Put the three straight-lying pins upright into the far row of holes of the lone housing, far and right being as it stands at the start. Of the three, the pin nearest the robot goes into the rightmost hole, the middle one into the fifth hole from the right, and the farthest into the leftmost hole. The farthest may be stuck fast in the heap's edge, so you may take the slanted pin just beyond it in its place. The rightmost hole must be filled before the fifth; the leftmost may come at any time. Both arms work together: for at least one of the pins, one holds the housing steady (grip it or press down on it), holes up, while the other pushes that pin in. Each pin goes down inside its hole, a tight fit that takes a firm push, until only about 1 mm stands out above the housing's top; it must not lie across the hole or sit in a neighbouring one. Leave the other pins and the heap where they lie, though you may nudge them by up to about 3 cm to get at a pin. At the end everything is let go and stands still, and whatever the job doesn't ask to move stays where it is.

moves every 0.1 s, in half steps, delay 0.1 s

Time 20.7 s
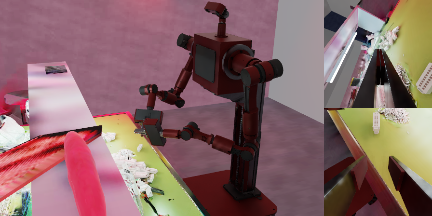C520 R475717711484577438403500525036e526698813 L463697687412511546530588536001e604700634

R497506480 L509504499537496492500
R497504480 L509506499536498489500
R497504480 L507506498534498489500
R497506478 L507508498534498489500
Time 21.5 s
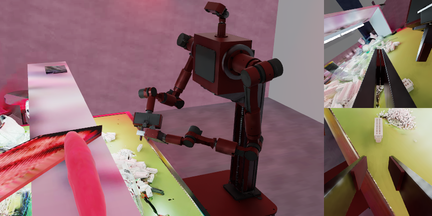C520 R473719702484577438403500525036e525697807 L466701687411502546540549577001e608700633

R498502489 L503508499517500493500
R497502490 L502510501515500493500
R498504489 L500514500523500489500
R498502487 L500514500523500489500
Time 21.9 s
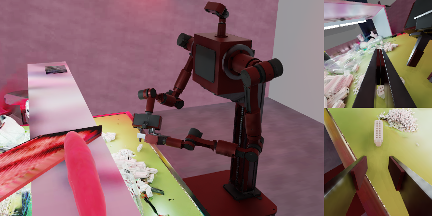C520 R473720700484577438403500525036e524697804 L466704686411500545543533584001e608700631

R498502489 L500512500518500492500
R497502490 L500510500513500494500
R497502490 L501510498513500494500
R498500493 L500508500513500494500
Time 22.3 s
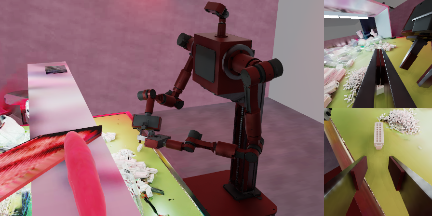C520 R472721698484577438403500525036e524697803 L467706686411500545544521587001e608700629

R500500494 L498508499510500495500
R500500494 L500506500508500496500
R499502496 L500504500506500496500
R497502497 L500504500508500496500
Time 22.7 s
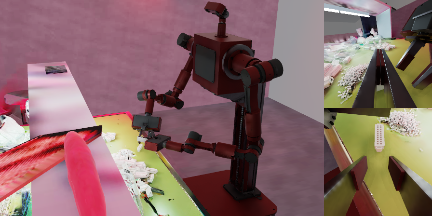C520 R472721696484577438403500525036e524697802 L467708686411500546545514588001e607700628

R497500497 L498504499507500498500
R499500496 L498506499505500498500
L500504500505500498500
R499500497 L500504500505500498500
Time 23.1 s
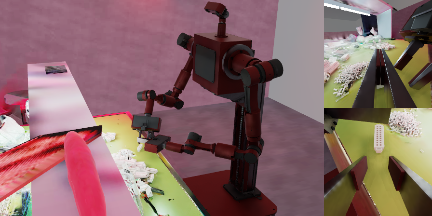C520 R472721696484577438403500525036e523696801 L466709686411500545545509589001e606700627

R499500497 L500504500505500498500
R499500496 L500504500505500498500
R499500496 L498504499505500498500
R499500497 L500504500505500498500
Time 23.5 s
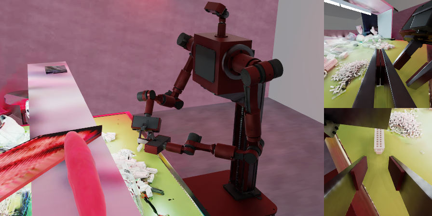C520 R472721695484577438403500525036e523696800 L466710686411500546545505589001e606700626

R499500497 L500504500505500498500
R499500496 L500504500505500498500
L500502500505500498500
hold
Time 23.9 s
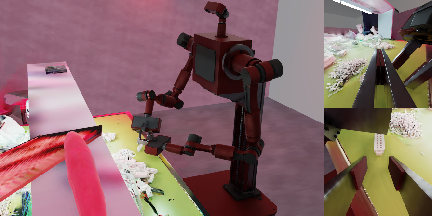C520 R472721694484577438403500525036e523696800 L467711686411500546546500589001e605700625

hold
hold
hold
R496502492500500500489 L501502498
R493502485500500500489 L501504496
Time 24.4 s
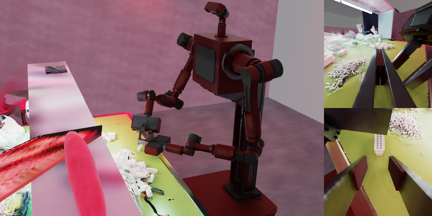C520 R471721694484577438403500525028e523696799 L467711686411500546546500589001e605700624

R493502485 L501504496
R496500492
R498500493 L501502496
R497502490 L504504495
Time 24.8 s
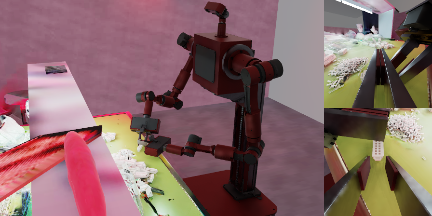C520 R470721691484577438403500525026e522696797 L467712685411500546546500589001e605700623

R498502495500500500481 L503504499
R500500500500500500481
R500500500500500500491
R500500500500500500491
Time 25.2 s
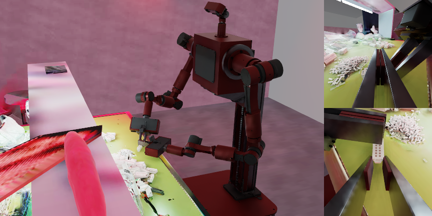C520 R470722691484577438403500525016e520695797 L467713685411500546546500589001e605700622

R500500500500500500491
R496500501500482500490
R493500502500468500490
R493500502500480500490
R493500502500482500490
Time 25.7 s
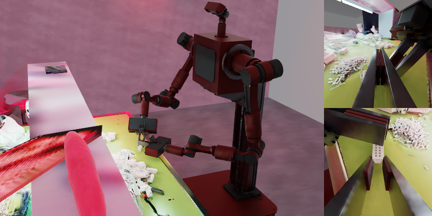C520 R469721690493577436401500511016e515694798 L467713685411500546546500589001e605700622

R494500500500474500490
R491498501500478500490
R492498499500480500490
R494500498500480500490
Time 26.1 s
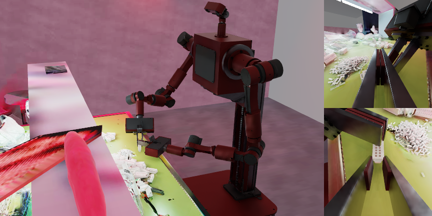C520 R468722690504577436400499493016e508691798 L467713685411500546546500589001e605700622

R494498500500482500490
R496500501500484500490
R496500499501484498490
R494500498501484498490
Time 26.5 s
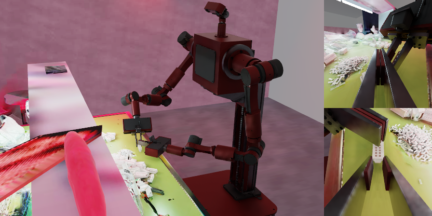C520 R467722690513577437402500479016e502688797 L467713685411500546546500589001e605700622

R494498498498484499490
R496498499498482499490
R496500501500488500490
R496498499500488500490
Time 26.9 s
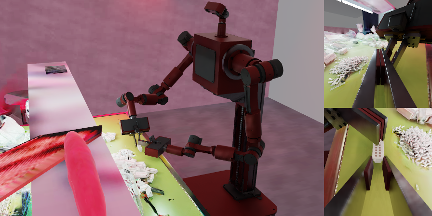C520 R466722690520576439405500468016e497685795 L467713685411500546546500589001e605700622

R497498497500484500490
R495498496500484500490
R494500498500484500490
R496500499500488500490
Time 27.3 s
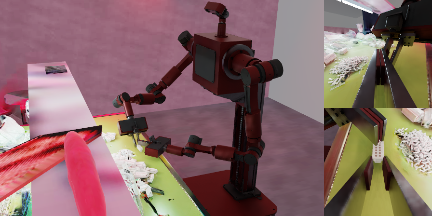C520 R465722690528576442410500456016e493683792 L467713685411500546546500589001e605700622

hold
hold
hold
hold
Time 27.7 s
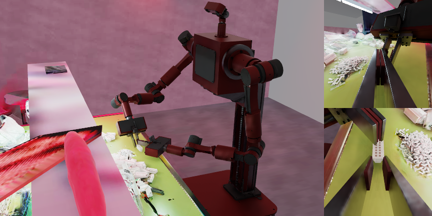C520 R465722690529577443411500455016e492681791 L467713685411500546546500589001e605700622

L497502503
L494502506
L494500506
L495500507
L495502507
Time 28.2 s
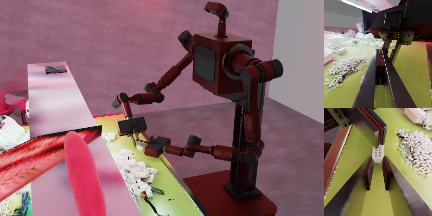C520 R465722690529577443411500455016e492681791 L466713686411501546546500589001e604700623

L496502505
L496502505
L496502505
L496500505
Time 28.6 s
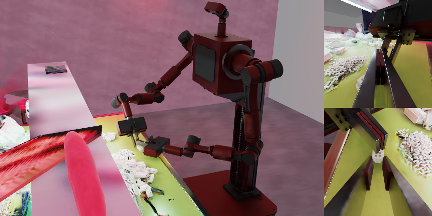C520 R465722690529577443411500455016e492681791 L465714687411501546546500589001e603700624

L497500503
L497502501
L499504502
L500506500
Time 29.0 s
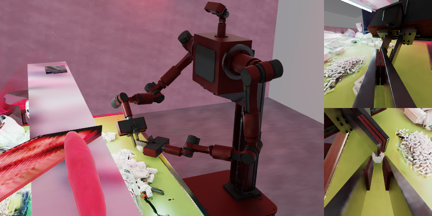C520 R465722690529577443411500455016e492681791 L465714688411500546546500589001e602700624

L500506500
L500506500
L500506500
L500504500
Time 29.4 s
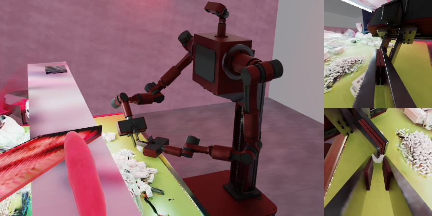C520 R465722690529577443411500455016e492681791 L465715688411500545545500589001e602700624

hold
hold
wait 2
L500504500
L502506501
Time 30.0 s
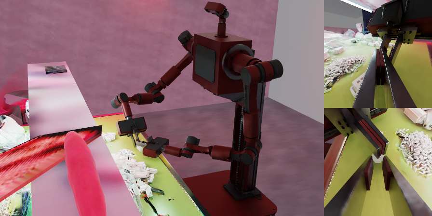C520 R465722690529577443411500455016e492681791 L465715688411499545545500589001e601700623

L502506501
L500506500
L502506501
L504508501
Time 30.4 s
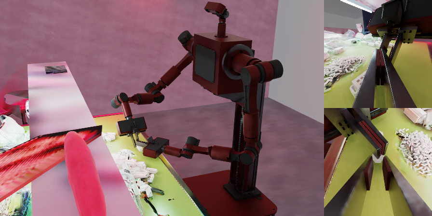C520 R465722690529577443411500455016e492681791 L465715688411499545545500589001e601700622

L503508499
L502508501
L502508501
L502506501
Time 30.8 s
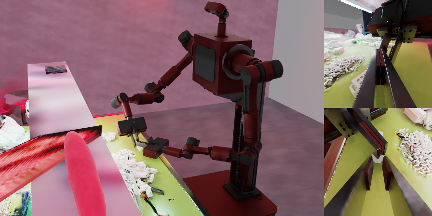C520 R465722690529577443411500455016e492681791 L465715688411498545545500589001e600700622

L502506501
L502506501
L502506501
L502506501
L502506501
L502506501
L501506503
L502506501
L502506501
L502506501
L502506501
L501506503
L499496502501500498514
L497486501501500498508
L497484501499500497500
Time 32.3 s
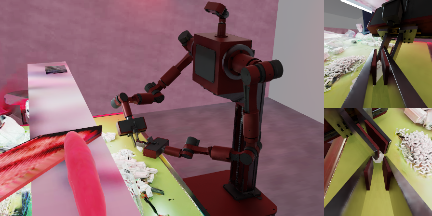C520 R465722690529577443411500454016e492681791 L465715688411500545545500589008e601700624

L497480501497500497500
L494490498498500495500
L493498495496500492500
L497498497498500495493
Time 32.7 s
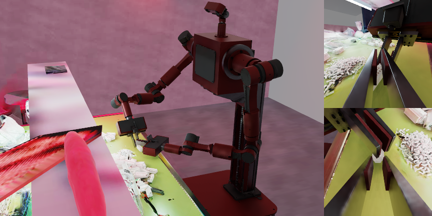C520 R465722690529577443411500454016e492681791 L464714688411505546546500589007e604700628

L500498500500500500493
hold
hold
hold
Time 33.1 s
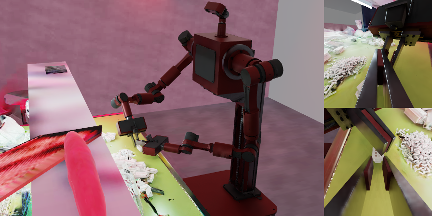C520 R465722690529577443411500454016e492681791 L464713688411505546546499589000e604700630

L500504500
L500506500
L500506500
L500506500
L500506500
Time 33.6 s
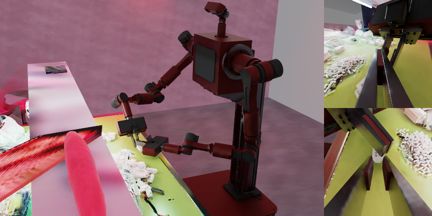C520 R465722690529577443411500454016e492681791 L464714688411505545545500589000e604700629

L500504500
L500506500
L502506501
L502506501
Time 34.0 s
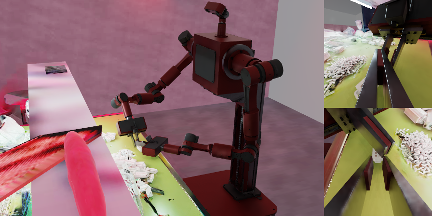C520 R465722690529577443411500454016e492681791 L464715688411504545545500589000e603700629

L502508501
L502508501
L502510501
L502510501
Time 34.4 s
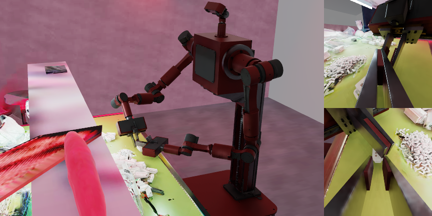C520 R465722690529577443411500454016e492681791 L464715688411503545545500589000e603700628

L502508501
L502506501
L502506501
L502506501
L502504501
L502504501
L502506501
L502504501
L502504501
L502504501
L502504501
L501504503
L501506503
L502506501
L502504501
L502504501
L502492501499500497514
L502480501499500497508
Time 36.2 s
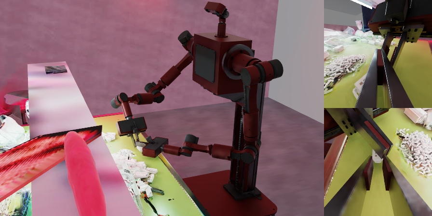C520 R465722690529577443411500454016e492681791 L464715687411505545545500589010e603700628

L501476503
L501486503
R500500500500500500520 L499494502493510489507
R500500500500500500520 L497492501487520478507
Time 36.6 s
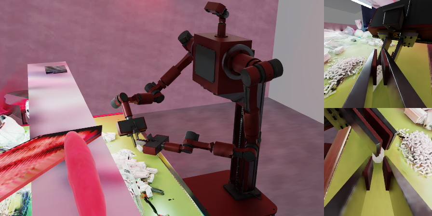C520 R465722690529577443411500454030e492681791 L465714688413511549549500587012e604700633

R500498500500500500506 L494488500485520476500
L491490501483518475500
R494500511 L489492500483516477500
R488500521 L489492502482514479500
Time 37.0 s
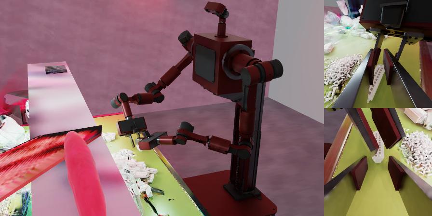C520 R465722690530577443411500454035e491681792 L464712689425533558561499579014e596699636

R491500518 L490494503486510485500
R491498518 L489494502486512486500
R487498523 L487496502483514483500
R489498519 L487494502486510486500
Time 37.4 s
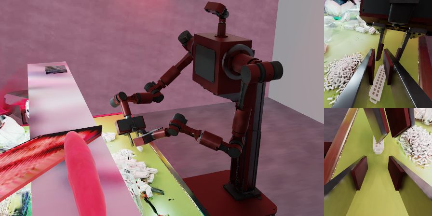C520 R462722695529577443411500454035e491681795 L461711689436549559568500574014e584696635

R491496518 L487496502486510486500
R487496523 L484498503481512482500
R489498519 L487496502486510486500
R491496518 L487496502485510488500e437472481
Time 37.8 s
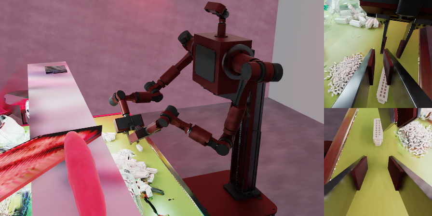C520 R460721699529577443411500454035e490681798 L458710689447562557573500568014e570691632

R490494522 L484500503480512484500
R489496519 L485498501483510488500
R489496519 L484500503483510488500
R488492521 L484502503480514484500
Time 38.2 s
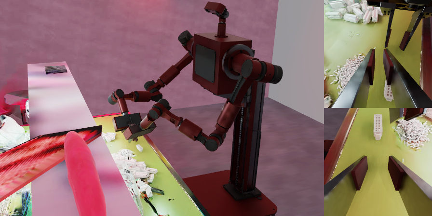C520 R458720703529577443411500454035e489681800 L456712689459576551579500562014e557684631

R491494518 L487498502483510488500
R492494516 L487500502484508490500
R491494518 L487504502483510489500
R489494517 L485502501483510489500
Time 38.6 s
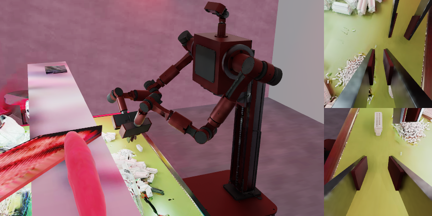C520 R456719707530577443411500454035e488681803 L454713690471585544583499556014e545676632

R494496511 L490500503489506494500
R499500504 L490500503486508493500
L489508500479512488500
L487502502482510491500
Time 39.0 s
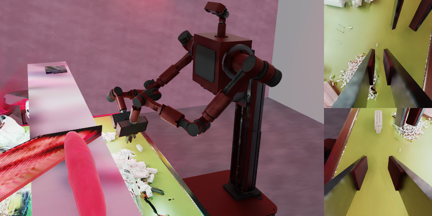C520 R455718709530577443411500454035e487681804 L452714690481592534587499550014e536667635

L489502502484508492500
L491506501482508491500
L491506501484508492500
L493504502487506493500
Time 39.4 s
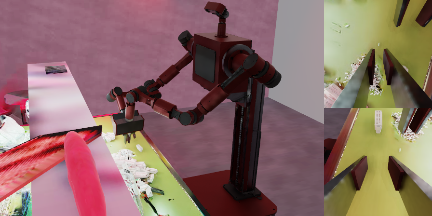C520 R455718709530577443411500454035e487681804 L450716690489597523589499545014e529657640

L495502502489506496500
L496504501489506496500
L496506501489506496500
L496504501489506496500
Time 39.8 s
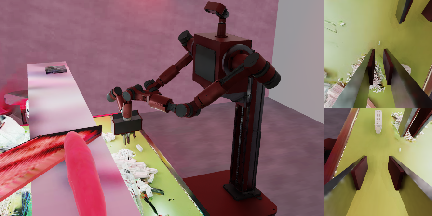C520 R455718709530577443411500454035e487681804 L450717690494599515591499541014e524649645

L496504501491504497500
L496502501492504497500
L496500501494502498500
L496500501
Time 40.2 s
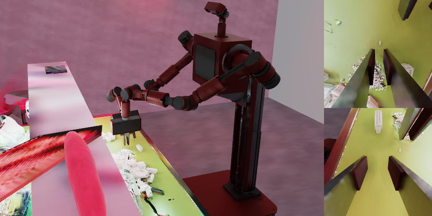C520 R455718709530577443411500454035e487681804 L449718690497600509592499539014e522643649

L498504499498502499500
L498506499
L497504501497502501500
L498504499
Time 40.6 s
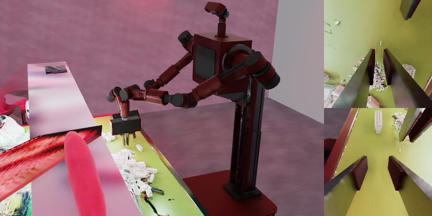C520 R455718709530577443411500454035e487681804 L449719690497600508593499538014e521640651

L498504499498500499500
L498504499496502499500
L498504499
L498504499498500499500
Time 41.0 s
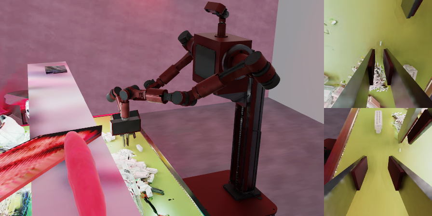C520 R455718709530577443411500454035e487681804 L449720690498600506593499537014e521638653

L498504499
hold
hold
hold
